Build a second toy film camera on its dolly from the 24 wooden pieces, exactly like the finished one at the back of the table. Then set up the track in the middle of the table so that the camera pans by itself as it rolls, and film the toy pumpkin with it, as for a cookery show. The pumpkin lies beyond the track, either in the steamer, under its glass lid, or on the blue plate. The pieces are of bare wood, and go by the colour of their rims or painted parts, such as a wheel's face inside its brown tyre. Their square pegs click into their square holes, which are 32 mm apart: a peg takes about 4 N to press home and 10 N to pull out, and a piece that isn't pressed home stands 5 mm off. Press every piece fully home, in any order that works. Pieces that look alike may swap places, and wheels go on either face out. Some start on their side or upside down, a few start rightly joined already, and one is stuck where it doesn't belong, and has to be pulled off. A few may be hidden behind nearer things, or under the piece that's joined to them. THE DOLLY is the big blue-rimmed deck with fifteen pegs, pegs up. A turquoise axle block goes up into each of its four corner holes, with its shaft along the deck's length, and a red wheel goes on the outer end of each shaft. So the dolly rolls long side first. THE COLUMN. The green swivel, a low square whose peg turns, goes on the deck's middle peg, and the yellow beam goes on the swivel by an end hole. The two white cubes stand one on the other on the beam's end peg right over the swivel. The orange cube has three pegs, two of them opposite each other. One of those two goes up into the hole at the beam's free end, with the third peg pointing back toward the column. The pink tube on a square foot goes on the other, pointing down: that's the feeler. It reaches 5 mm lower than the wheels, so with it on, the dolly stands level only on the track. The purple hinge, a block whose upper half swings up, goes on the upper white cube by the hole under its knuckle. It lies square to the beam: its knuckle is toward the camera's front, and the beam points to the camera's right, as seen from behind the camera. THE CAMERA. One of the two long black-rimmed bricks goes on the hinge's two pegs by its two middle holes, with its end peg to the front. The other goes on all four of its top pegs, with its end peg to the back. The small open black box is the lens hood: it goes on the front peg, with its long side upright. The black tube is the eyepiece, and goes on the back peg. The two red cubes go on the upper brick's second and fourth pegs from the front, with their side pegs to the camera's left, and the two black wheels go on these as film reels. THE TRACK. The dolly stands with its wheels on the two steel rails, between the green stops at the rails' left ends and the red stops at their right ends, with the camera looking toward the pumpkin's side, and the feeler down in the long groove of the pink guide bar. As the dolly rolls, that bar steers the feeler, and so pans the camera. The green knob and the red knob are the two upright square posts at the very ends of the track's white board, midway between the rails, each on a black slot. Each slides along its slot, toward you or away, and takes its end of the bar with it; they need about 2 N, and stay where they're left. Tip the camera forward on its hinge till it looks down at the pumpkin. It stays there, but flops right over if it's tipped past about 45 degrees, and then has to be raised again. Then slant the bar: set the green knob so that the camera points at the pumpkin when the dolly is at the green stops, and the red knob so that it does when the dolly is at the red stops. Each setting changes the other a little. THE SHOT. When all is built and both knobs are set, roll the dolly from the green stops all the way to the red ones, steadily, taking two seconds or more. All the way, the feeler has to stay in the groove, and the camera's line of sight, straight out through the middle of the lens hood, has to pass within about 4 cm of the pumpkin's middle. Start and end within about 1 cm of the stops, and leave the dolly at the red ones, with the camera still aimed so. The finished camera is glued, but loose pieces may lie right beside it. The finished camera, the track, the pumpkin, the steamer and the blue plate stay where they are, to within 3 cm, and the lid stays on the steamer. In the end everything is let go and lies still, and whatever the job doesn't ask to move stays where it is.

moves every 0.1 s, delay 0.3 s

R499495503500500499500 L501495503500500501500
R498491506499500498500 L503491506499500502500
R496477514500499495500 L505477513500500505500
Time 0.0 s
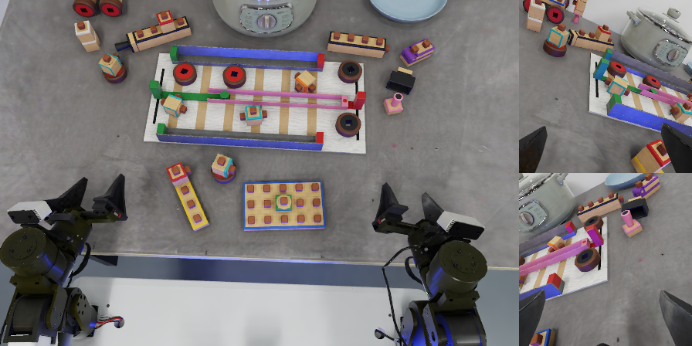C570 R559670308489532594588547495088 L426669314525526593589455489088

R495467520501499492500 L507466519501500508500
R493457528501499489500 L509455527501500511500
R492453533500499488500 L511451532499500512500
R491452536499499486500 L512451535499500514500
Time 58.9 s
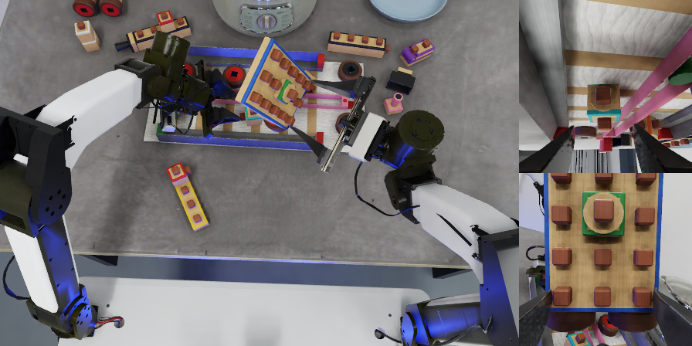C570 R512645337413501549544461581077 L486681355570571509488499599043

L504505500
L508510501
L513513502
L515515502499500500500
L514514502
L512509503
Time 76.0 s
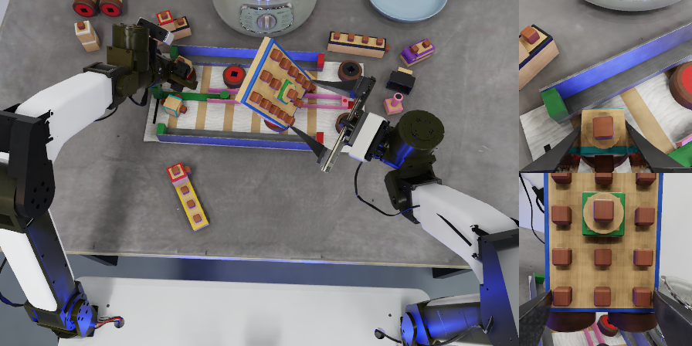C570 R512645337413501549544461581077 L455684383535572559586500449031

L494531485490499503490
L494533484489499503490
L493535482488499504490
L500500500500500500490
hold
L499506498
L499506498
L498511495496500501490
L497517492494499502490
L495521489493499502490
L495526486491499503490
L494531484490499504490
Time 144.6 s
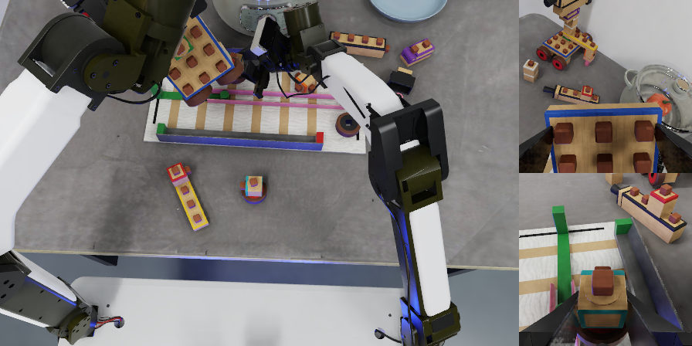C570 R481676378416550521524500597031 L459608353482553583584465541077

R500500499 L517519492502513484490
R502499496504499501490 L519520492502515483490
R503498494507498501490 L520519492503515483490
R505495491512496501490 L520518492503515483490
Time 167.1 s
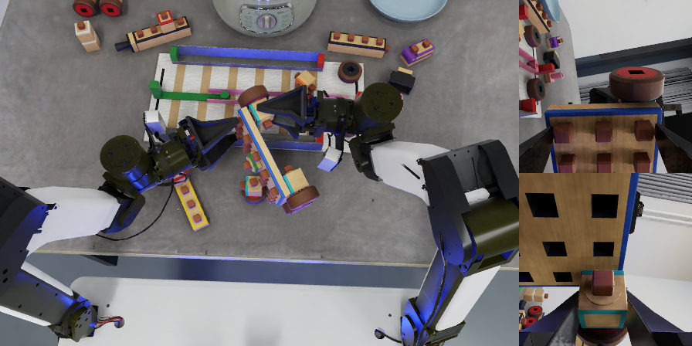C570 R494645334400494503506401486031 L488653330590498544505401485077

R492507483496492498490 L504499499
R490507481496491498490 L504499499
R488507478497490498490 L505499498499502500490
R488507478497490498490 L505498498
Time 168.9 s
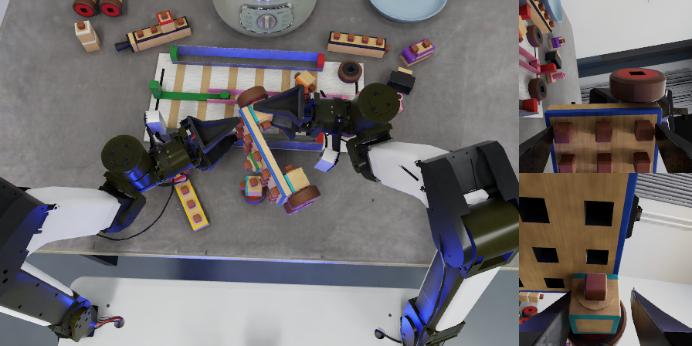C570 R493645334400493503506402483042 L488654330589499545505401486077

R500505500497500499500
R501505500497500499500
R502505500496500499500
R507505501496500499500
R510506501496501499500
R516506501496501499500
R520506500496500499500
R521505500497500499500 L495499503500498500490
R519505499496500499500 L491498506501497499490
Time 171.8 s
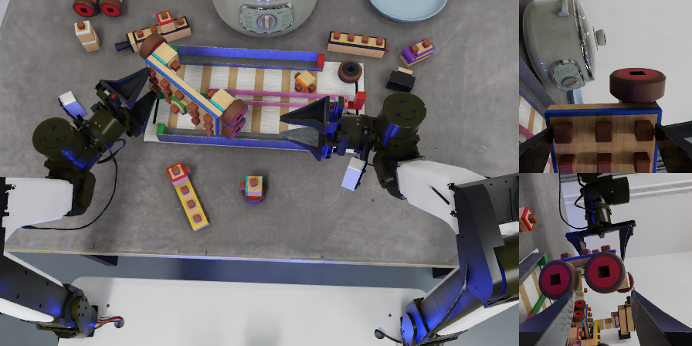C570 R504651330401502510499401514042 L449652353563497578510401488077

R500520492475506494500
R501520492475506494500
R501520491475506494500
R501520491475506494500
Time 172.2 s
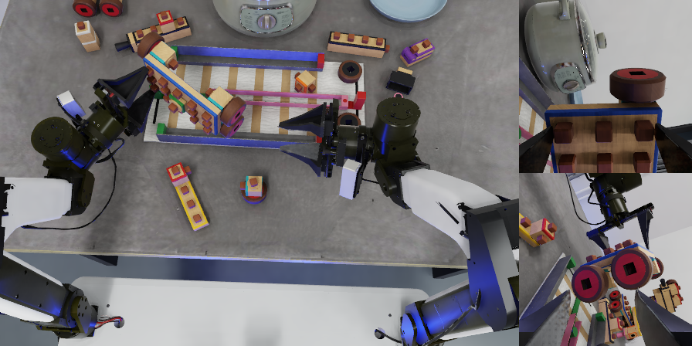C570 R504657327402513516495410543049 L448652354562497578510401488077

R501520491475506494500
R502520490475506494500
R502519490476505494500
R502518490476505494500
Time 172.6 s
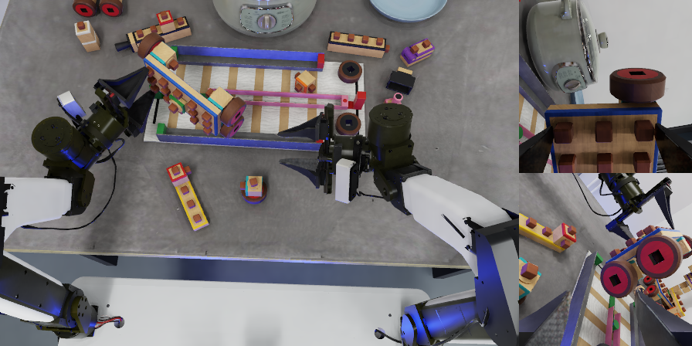C570 R503662324404523517494425566049 L448653354562498578510401489077

R501518490476506494500
R501517490476506494500
R501517490476506494500
R502517490476506495500
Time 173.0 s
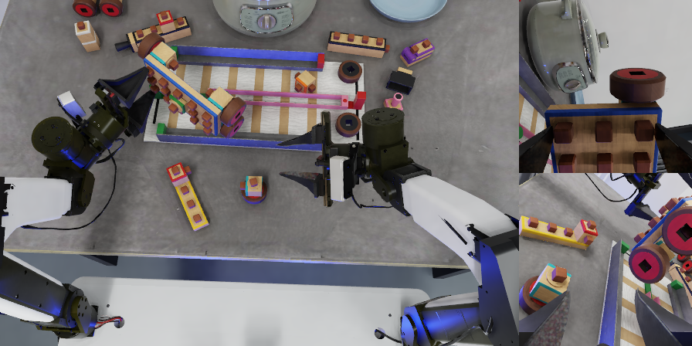C570 R504668321407533515494446584049 L448653354562498578510401489077

R502517489477506495500
R501517489477505494500
R498517490479505494500
R497516491482504495500
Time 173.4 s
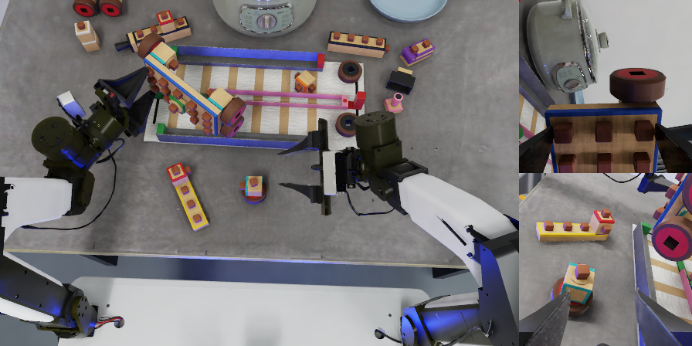C570 R504673318410542511498471596049 L448653354562498578510401489077

R498512494487503497500
R498509496491502498500
R496508496494502498500
R495508496495502498500
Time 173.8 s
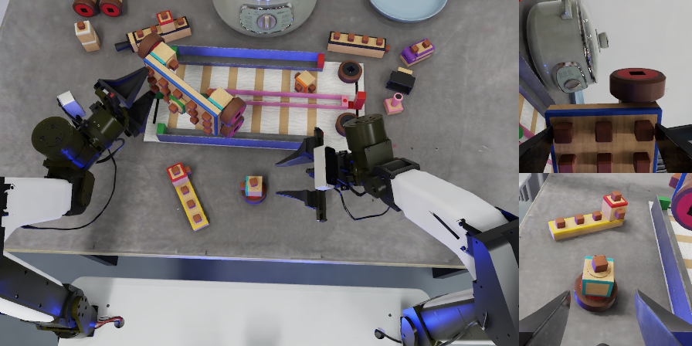C570 R503678315413548505501492600049 L448653354562498578510401489077

R496507498496501499500
R497507498496501499500
R496507498
R497504499
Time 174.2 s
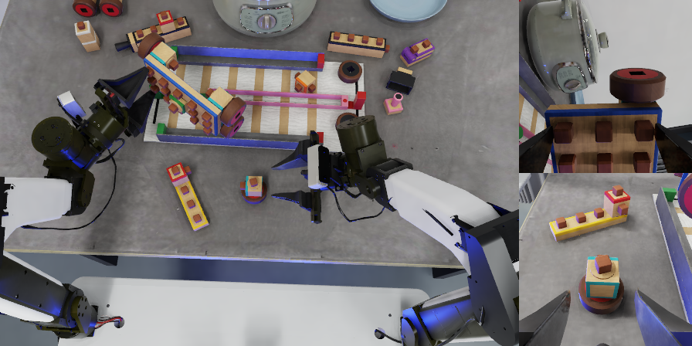C570 R501680314413550504503498600049 L448653354562498578510401489077

R499504499
R500503499
R501503499
R501503498
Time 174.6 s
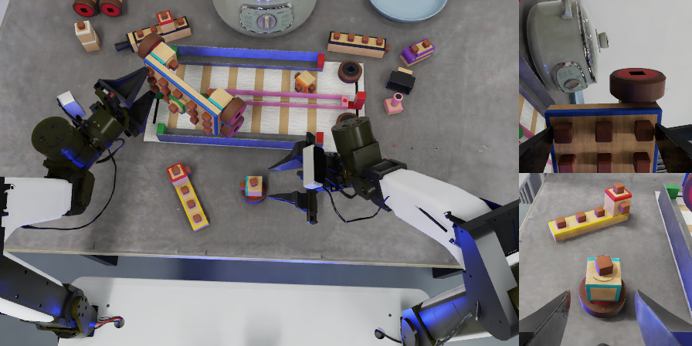C570 R499681314413550503503499600049 L448653354562498578510401489077

R501503498
R501503498
R501503498
R501503498
R501502499
R501502499
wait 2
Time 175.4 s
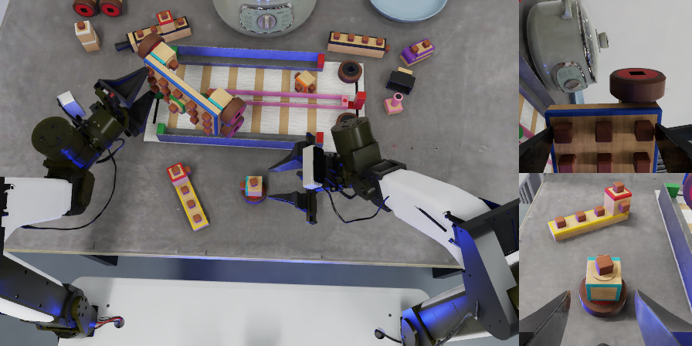C570 R499681314413550503504500600049 L448653354562498578510401489077

hold
R498503500
R495504500
R490506501
R486508501501499501500
R485509502
R484508502
R487505502
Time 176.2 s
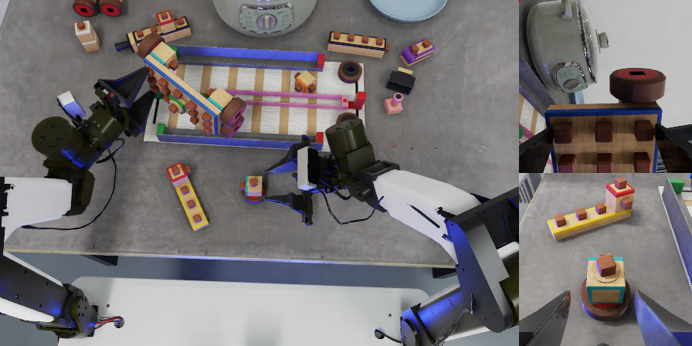C570 R497684314414551502503501600049 L448653354562498578510401489077

R489503503
R494500503
R497499502
R498499502
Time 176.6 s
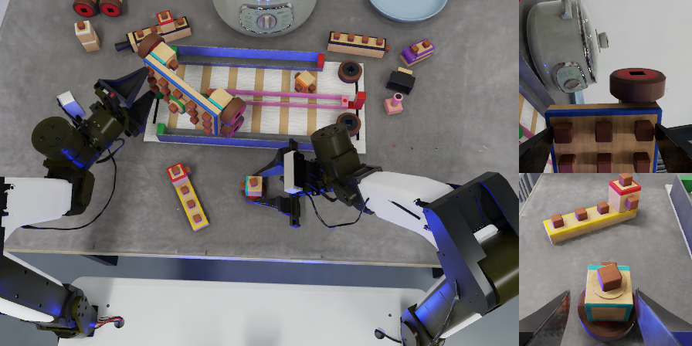C570 R492687314414550501502501600049 L448653354562498578510401489077

R498499501
R499499501501500501460
R499499501501500501460
R500499501501500500465
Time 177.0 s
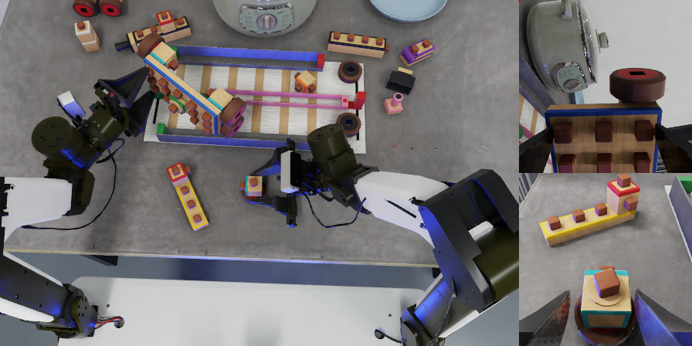C570 R491687314414550502503501600049 L448653354562498578510401489077

R500500501500500500470
R500500501500500500470
R500500500500500500470
R500497500
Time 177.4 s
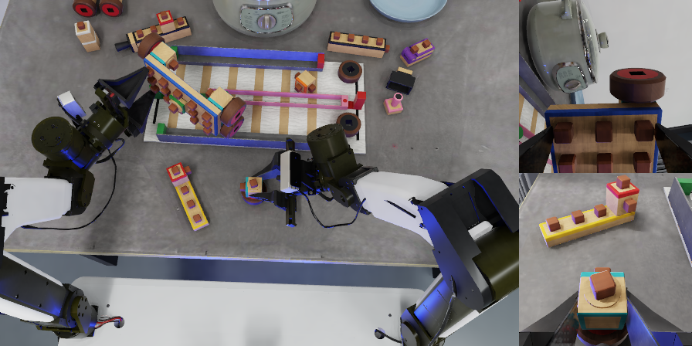C570 R490687314413550502503500600031 L448653354562498578510401489077

R500493501
R500486501
R499480501
R500476501
R500476500
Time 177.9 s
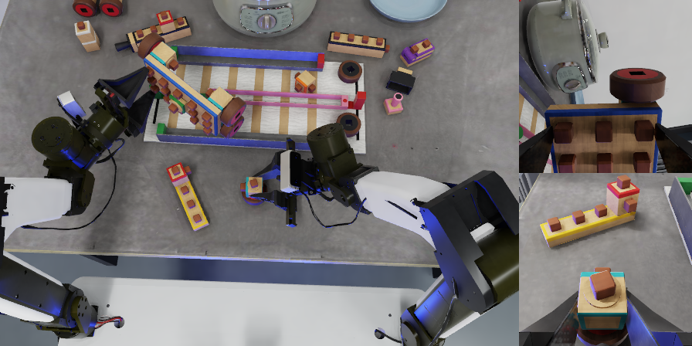C570 R491686314414550502503501600031 L448653354562498578510401489077

R500485499
R500494499
hold
R499498500
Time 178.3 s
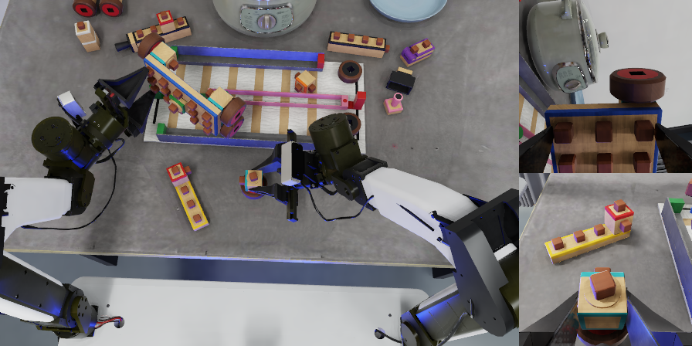C570 R491678314413550502503500600031 L448653354562498578510401489077

R499498501
R499498501
R499498501
R499497501
R499497500
R499498500
R499498500
R499498501
R499498501
R499498501
R499498501
R499498500
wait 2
R503498503502499501490
R506497506504498501490
R511492512508495502490
R514488516511493503490
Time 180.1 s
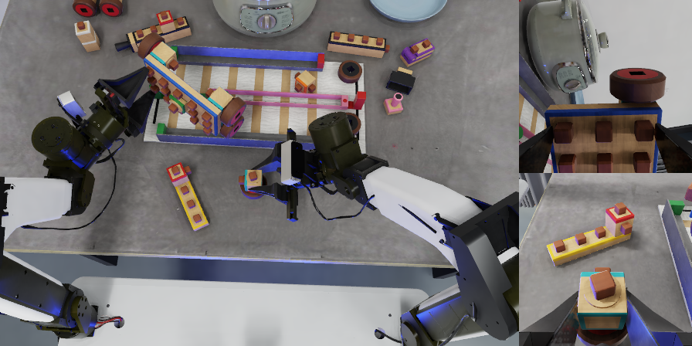C570 R491678314414550502503501600031 L448653354562498578510401489077

R518486519514491504490
R520484521516490505490
R512490512511492503490
R511490511511492503490
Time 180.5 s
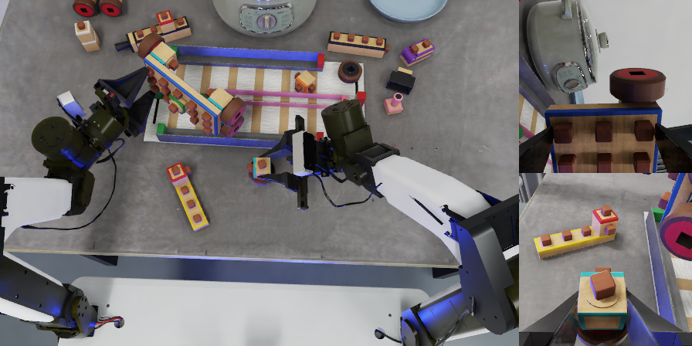C570 R495674321413548504499489599031 L448653354562498578510401489077

R514487515514490505490
R517484519517490506490
R514485516518489506490
R511487512518488505490 L503499498
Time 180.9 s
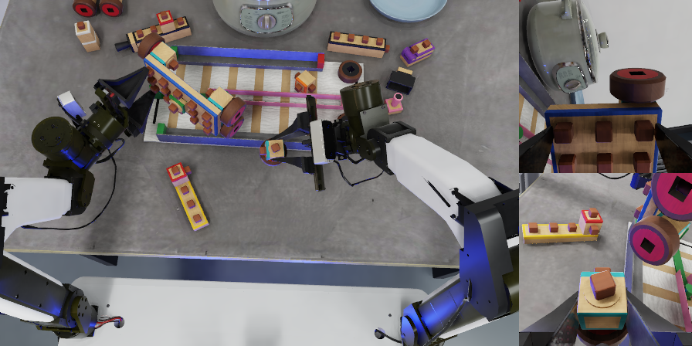C570 R501669328411544504491472595031 L448653354562498578510401489077

R509488511518489505490 L505499497499501499490
R506489508518489506490 L514499492497504496490
R503490507518489506490 L521500488495506493490
R500491504516490506490 L528500482492508491490
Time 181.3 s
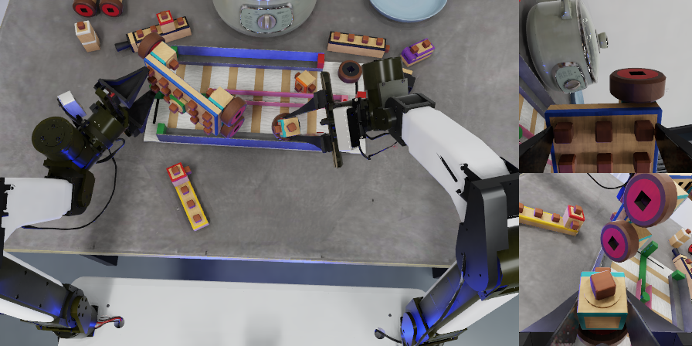C570 R507664336408539504482449584031 L449653354562497578510401489077

R498493502515490506490 L531499480492509490490
R498495500511492505490 L525499484493507492490
R497496499510493504490 L525501484492507492490
R496495498511493505490 L528499482492507491490
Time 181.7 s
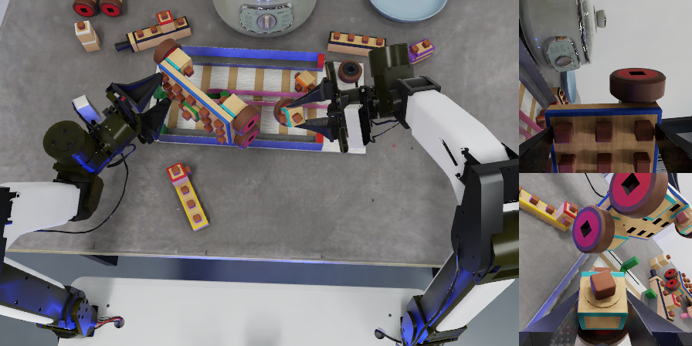C570 R508661340406534501476430567031 L457652349568497573501400495077

R495496498511493505490 L527500483492507491490
R493496497511493505490 L527499482492508491490
R492496497512493505490 L528498482492507490490
R493496497511493504490 L526499483493507491490
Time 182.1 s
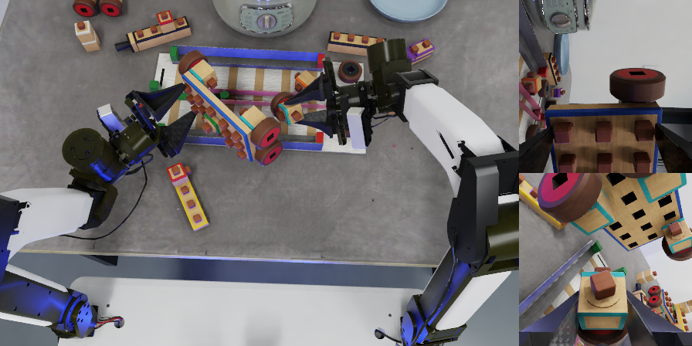C570 R507659341405530498474419553031 L468651342575497566491401506077

R492497495508494504490 L521499486494506493490
R491499493506495503490 L517499489495504494490
R491499493505496503490 L514499491496503495490
R493499495504497503490 L512500493497503496490
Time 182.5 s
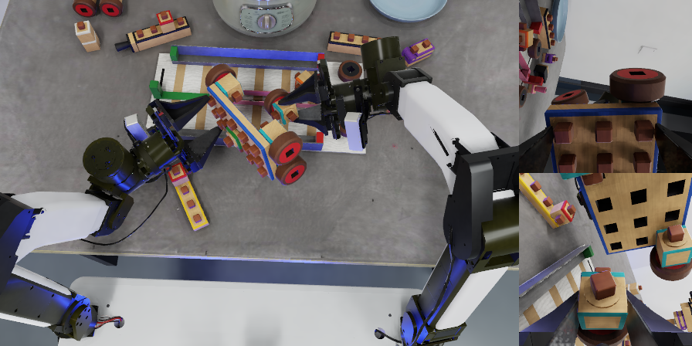C570 R504658341404527496473411537031 L479651335581494558482403516077

R497498497502498502490 L506499496498502497490
R496497495501498502490 L505499497499501497490
R494498493 L505498497499501497490
R493498493500498502490 L506498496
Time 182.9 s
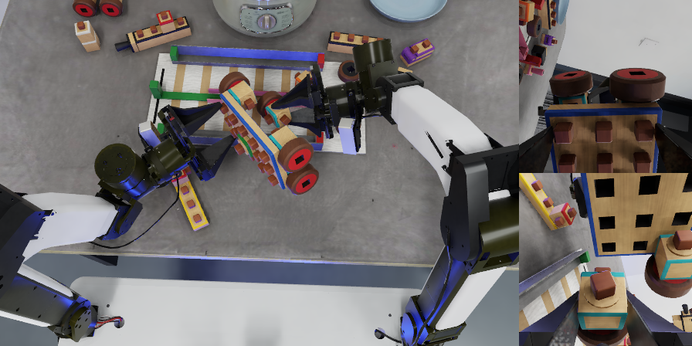C570 R502658340404526494473408530031 L484651332583494555478405522077

R493499494 L505498497499501498490
R494499494 L503498498
R494499494
R497499496
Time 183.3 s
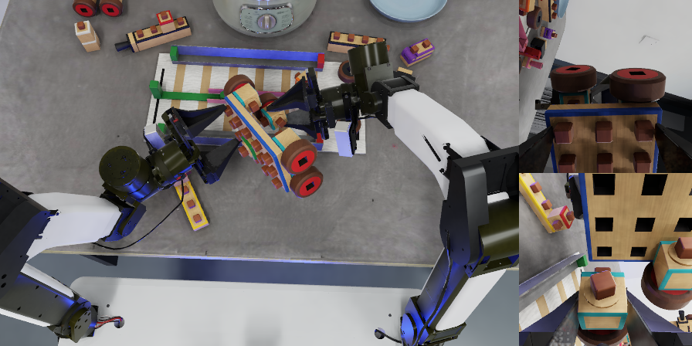C570 R499658338404525493474407526031 L486651330584493554476406525077

R499500498
hold
hold
hold
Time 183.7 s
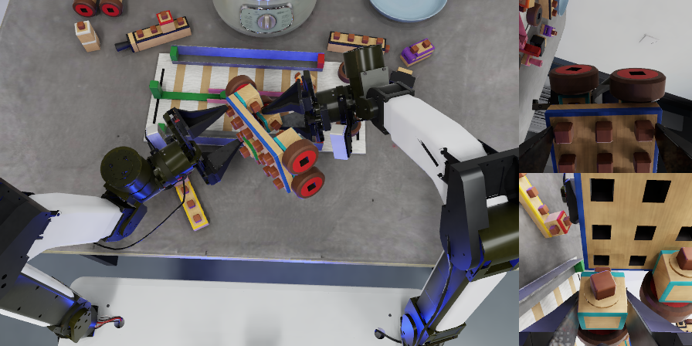C570 R497658337403524492474407526031 L486651330584492554475407526077

hold
hold
hold
hold
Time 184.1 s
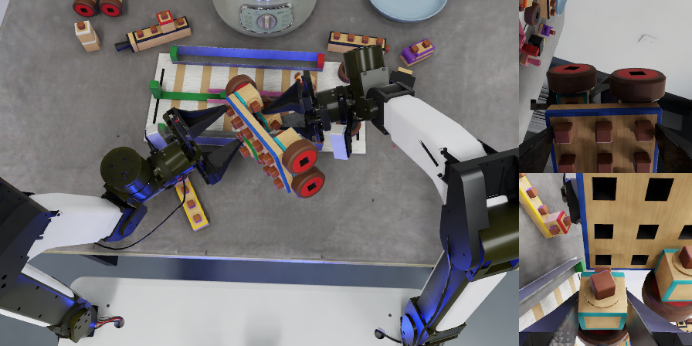C570 R497658337403524492475407526031 L486650330584492554475407525077

hold
hold
R500500499
R499500498
